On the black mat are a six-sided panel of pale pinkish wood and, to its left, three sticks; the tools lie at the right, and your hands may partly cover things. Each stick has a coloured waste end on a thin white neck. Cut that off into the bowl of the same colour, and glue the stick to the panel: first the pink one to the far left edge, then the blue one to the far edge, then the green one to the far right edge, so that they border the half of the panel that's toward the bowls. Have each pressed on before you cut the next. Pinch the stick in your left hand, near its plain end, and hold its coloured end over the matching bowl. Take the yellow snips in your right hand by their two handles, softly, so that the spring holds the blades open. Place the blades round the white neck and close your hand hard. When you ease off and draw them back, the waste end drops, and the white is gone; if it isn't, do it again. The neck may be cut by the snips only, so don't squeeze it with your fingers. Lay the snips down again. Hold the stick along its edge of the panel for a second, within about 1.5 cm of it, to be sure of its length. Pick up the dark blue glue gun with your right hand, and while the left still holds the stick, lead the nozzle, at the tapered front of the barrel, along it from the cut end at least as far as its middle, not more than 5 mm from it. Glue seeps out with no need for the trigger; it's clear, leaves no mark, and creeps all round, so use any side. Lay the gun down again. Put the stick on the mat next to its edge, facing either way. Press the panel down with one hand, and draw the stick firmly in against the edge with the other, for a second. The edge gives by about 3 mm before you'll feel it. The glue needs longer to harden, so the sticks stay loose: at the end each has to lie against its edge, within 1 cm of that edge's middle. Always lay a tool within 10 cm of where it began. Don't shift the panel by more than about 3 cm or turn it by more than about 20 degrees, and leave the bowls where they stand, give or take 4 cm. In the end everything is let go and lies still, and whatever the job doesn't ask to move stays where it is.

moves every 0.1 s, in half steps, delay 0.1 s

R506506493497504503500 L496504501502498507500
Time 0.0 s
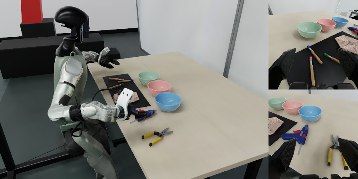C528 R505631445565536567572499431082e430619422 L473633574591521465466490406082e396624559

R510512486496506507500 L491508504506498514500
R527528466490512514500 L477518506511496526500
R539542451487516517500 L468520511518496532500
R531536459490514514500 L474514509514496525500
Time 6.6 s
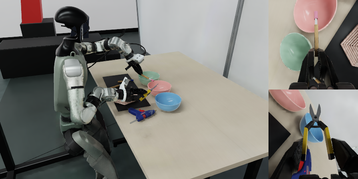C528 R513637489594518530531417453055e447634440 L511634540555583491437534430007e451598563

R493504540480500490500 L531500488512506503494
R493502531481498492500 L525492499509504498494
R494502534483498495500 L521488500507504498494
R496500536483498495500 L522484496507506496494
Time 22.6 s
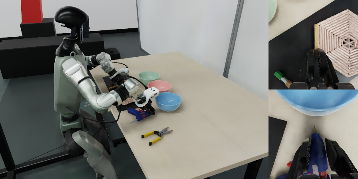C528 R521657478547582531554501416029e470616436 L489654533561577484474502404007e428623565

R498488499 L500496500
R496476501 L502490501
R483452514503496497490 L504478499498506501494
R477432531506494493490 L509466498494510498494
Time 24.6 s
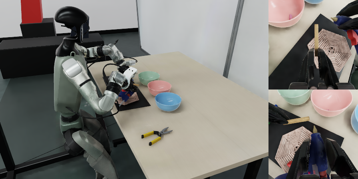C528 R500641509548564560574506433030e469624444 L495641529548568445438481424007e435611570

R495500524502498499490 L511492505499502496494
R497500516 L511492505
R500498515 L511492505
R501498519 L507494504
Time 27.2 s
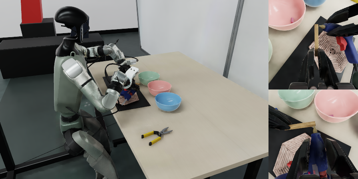C528 R503643515549563560574506433030e471625449 L497640529548567444437482425007e435610570

R492502506
R490502507
R490502507
R490502507
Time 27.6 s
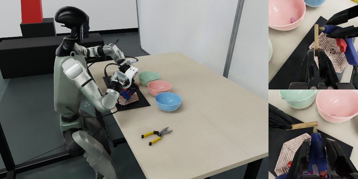C528 R502643516549563561575506434030e470625450 L497640529548567444437482425007e435610570

R487502509
R487502509
R485504508
R485504508
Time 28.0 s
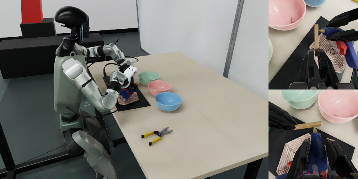C528 R501643518550563560575505434030e470626452 L497640530548567444437482425007e435610570

R485504508
R485506508
R483506508
R483506508
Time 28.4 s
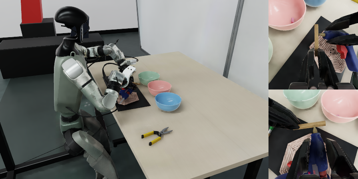C528 R499643519550563560575505434030e470627453 L497640530548567444437482425007e435610570

R483504508
R483504508
R483506508
R488506505
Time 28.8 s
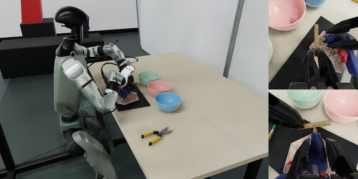C528 R497643520550562560575505434030e469628454 L497640529548567444437482425007e435610570

R491504504
R496502501
R496504501
R494504500
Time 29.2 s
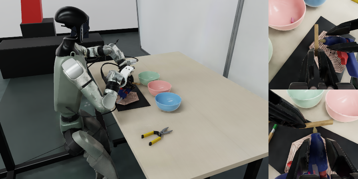C528 R497644521550563560574505433030e469628455 L497640529548567444437482425007e435610570

R494502500
R496502501
hold
hold
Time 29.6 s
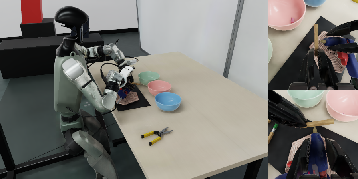C528 R496644521549563560575505434030e469628454 L497640529548567444437482425007e435610570

R491498487
R484492477
R494486450499502502490
R510482430498504501490
R518484424495506503490
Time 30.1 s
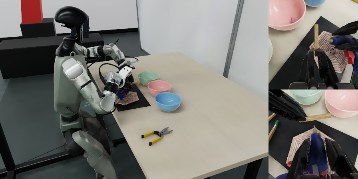C528 R494643517548563561575506434030e467628451 L497640529548567444437482425007e435610570

R526484431496508505490
R536488433495512509490
R542492433495512511490
R545496432494514513490 L498502501502498501494
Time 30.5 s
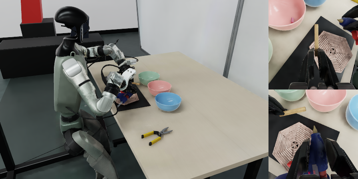C528 R500641503551567554570504429030e467623441 L497640529548567444437482425007e435610570

R549496431492514512490 L497504503504494501494
R549496433493514510490 L494506505504492501494
R549498431493514510490 L487512509505488504494
R550496429493516510490 L484516512505486504494
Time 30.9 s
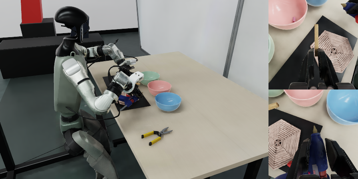C528 R507642491549574546564505423030e468618436 L497641530550568447439484422007e435610570

R552496428493516508490 L483516514508486502494
R552502428493516508490 L483518516510484503494
R553508426491516508490e504462480 L483518516510484503494
R553508424491516508490e506458481 L483520514510484503494
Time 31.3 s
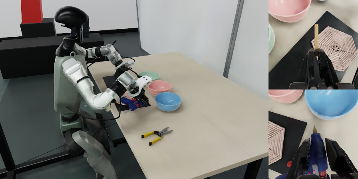C528 R514643480547579540558507419030e469613433 L494643532554571454446487417007e432612570

R551522432492514506490 L486520513508484502494
R542534448496512505490 L486520511508484502494
R539536453496510501490 L487518509505488504494
R533526459496508499490 L488516507505490504494
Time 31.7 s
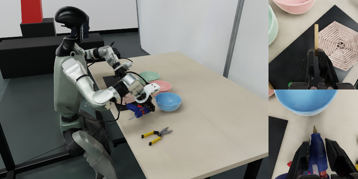C528 R521648471545583533552506415030e469610431 L492646534557573463454492412007e430614570

R523514469498506499490 L493512504503494503494
R517514478 L491518504505490504494
R515512486 L488522507505488504494
R514514487 L486526506505486504494
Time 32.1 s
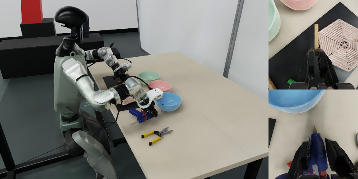C528 R523653467545583531550506414030e469610431 L492648535559574469459494409007e429616569

R509510490 L490518505505490504494
R507506490 L494516500506492502494
R509504490 L493518502507490504494
R507506492 L491522502507488504494
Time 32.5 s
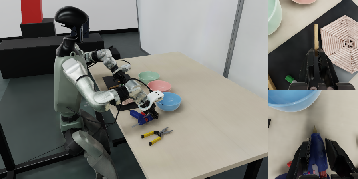C528 R524655467545583531550505414030e469611431 L491651536561576476465498406007e428618568

R507504492 L489522501505490506494
R507504492 L490520499505490506494
R507504492 L490518497505490504494
R507502492499502498519 L491516495503494505494
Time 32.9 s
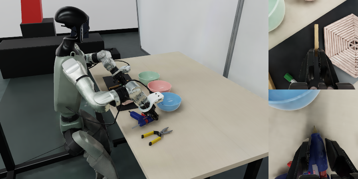C528 R524657467546583532550505414030e469611431 L491652537562576483472501404007e428620567

R505500491498502499519 L490512499
R503502490498502499517 L490510497
R503498488 L490510497
R503498488 L492510498
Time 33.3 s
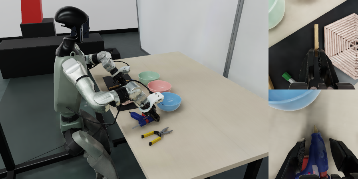C528 R524657467546583532550505414047e469611431 L491653537562577485475501403007e428621566

R505496491 L492508498
R504496493 L494506498
R504496495 L496504499
hold
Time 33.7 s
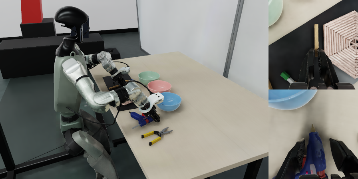C528 R525657466547583531549504413047e468611431 L490654536561578484474501403007e428622566

hold
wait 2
R499492502 L500508500
R499486502 L501516498
R496466507 L502516501
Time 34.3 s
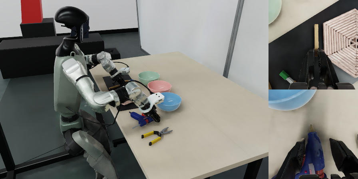C528 R525657465547583530549504413047e469611431 L489655536560578484474501403007e428622566

R494448513 L506512500
R485444523502498499500 L504508501
R477450531503496497500 L501506502
R468462539506492493500 L499506502502500501514
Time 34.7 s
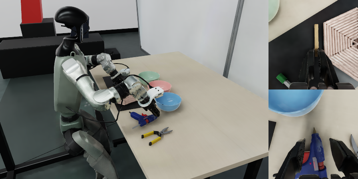C528 R524649467547583531550504413047e469609431 L490656536561577484474501403007e427622565

R464468546507488492500 L498506501502500501508
R460480551507486492500 L498502501502500501505
R459486555507486492500 L499496502
R458494552507486492488 L499490502
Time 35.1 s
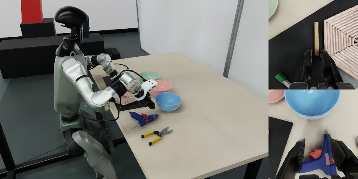C528 R518644474549579536555504417047e468611430 L489657536561578485474501403015e427622565

R459496555507486492488 L501484502
R460496553507486492485 L503480505499508498500
R459500555507486492491 L507478506497516495500
R456504552506486495487 L512478508494526492500
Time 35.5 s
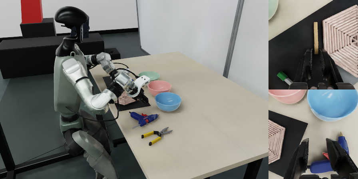C528 R512642483550575543562504422031e467614431 L489656536560578482471500404015e427621566

R455504554504484495491 L517480507493534488500
R454506551503484497486 L519484508493540488500
R451506553501482496490 L519488508493542488500
R453506553501482498490 L521490508493542488495
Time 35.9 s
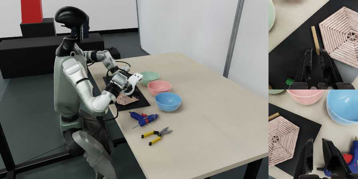C528 R506642490549572549568503427017e466617433 L490654537558575469455497411015e426616570

R453506553501482498494 L521494508493542488495
R453510553498482499491 L520496510493542488500
R451510553498482501495 L518498511493542488500
R451514553495482503500 L518502511493542488500
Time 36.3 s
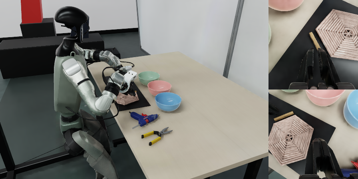C528 R499643500546570554576501435000e468620438 L493653537550569448432495427010e427613571

R453520549495482503500 L516502509493542488500
R464518531495486503500 L510502507496528491500
R472522523495488503500 L508502509498524491491
R477524520495490503500 L507502504498524491491
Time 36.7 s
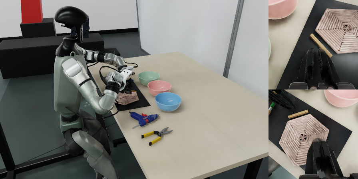C528 R492645507539572557581502442000e469622443 L494654538541564435418495443006e431614569

R476524524496490501500 L510502503496524491500
R479520521496492501500 L507500506498518493500
R483518516498492501500 L505500504499514496500
R486520511497492503500 L505498504499512496500
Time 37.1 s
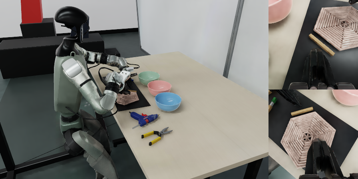C528 R490648510538573557583500445000e469624445 L495655539535561429411497454000e434616567

R487520509497492503500 L506500502499512496500
R485522510497492503500 L506500502500510494500
R485518510499494504500 L506498502499508496500
R485516508 L504496501
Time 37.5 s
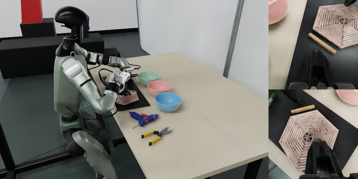C528 R490650511536574557585499447000e469624446 L495656539531560426409497459000e437616566

R486516506 L506496500
R488512507 L504496499
R488508507 L504496499
R488506507 L504494499
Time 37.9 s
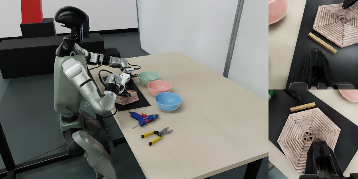C528 R490652511536575556585499447000e469625446 L495657539531559426408498460000e438617566

R486506506 L504496501
R486506506 L504496501
R486504506
R490502505
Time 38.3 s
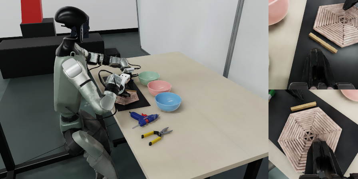C528 R489652511535575556585500447000e468625446 L496656539531559426408498461000e438616566

R493502502
hold
hold
hold
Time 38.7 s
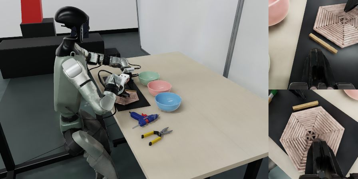C528 R488653511534575557585501448000e468626446 L496656539531559426408499461000e438616565

hold
R498504499 L499502496
R499510498 L498506491
R499514498 L498510487
R499514496 L494514486
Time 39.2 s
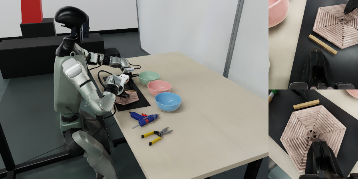C528 R488654511533575557586501448000e468626446 L496656538531559425408499462000e438617565

R500512494 L492512485
R500510494 L494508486
R498516493 L494506486
R498522491 L493506488
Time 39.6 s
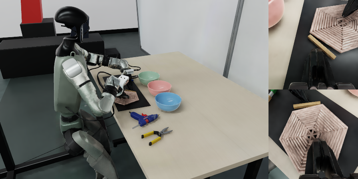C528 R488655511534574558585502448000e466626445 L495657535530559425407499462000e437617565

R496526486 L491504487
R494532484494500500500 L493504490
R495530482491500502500 L491506489
R495528482489500503500 L490506485
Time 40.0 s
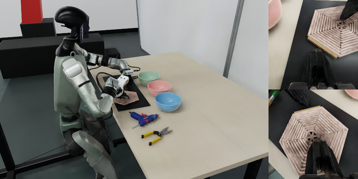C528 R488655512536571561585502448000e465627444 L495657533531559425408500462000e436618566

R493526481488500505500 L489506480
R493526481488500505500 L486508477
R493526481488500505500 L485510473
R493526481488500505500 L482510468497504503500
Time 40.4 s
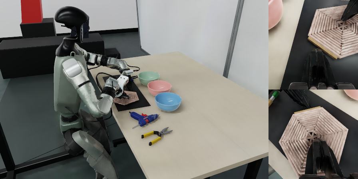C528 R488655513537570562585502448000e465627444 L495657533534560428409502459000e435617566

R493526481488500505500 L482510470494504505500
R491526481488498505500 L481510474494506507500
R493526481488498505500 L480510475494508507500
R491526481488498505500 L480510475494508507500
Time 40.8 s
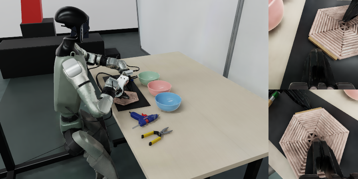C528 R488655513537570562585502447000e465627444 L496657532536561429410504457000e434617567

R491526481488500505500 L480510475494508507500
R491526481488500505500 L480510475494508507500
R491526481488500505500 L480510475494508507500
R493526481488500505500 L480508475494508507500
R493526481488500505500 L482508476494508507500
R493526481488500505500 L480510477494508507500
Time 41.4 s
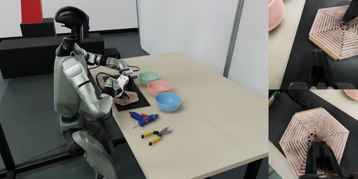C528 R488655513536570562585502448000e465627444 L496657532536561429410504457000e434617567

R493526481488500505500 L480510477492508506500
R491526481488500505500 L482508476492508506500
R491526481488500505500 L480508475492508506500
R493526481488500505500 L480510477493508508500
R493526481488500505500 L480510477494508507500
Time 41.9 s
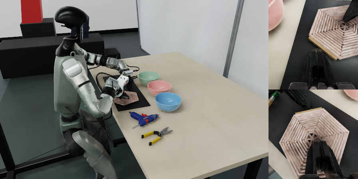C528 R488655513536570562585502448000e465627444 L496657532536561429410504457000e434617567

R491528481488500505500 L480510475493508508500
R492528479488500505500 L480510475494508507500
R492528479488500505500 L480510477494508507500
R492528479486498504500 L481508478494508507500
R491528481486498504500 L480510477494508507500
R491528481486498504500 L480510477493508508500
R491528481486498504500 L480508475494508507500
R491528481488498505500 L480510477494508507500
R492528479488498505500 L480508475494508507500
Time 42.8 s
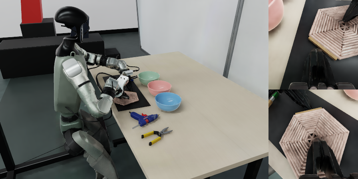C528 R488655513537570562585502447000e465627443 L496657532536561429410504457000e434617567

R492528479486498504500 L480508477492508506500
R492528479486500504500 L480510477492508506500
R492528479486500504500 L480510477492508506500
R491528481486500504500 L480510477493508508500
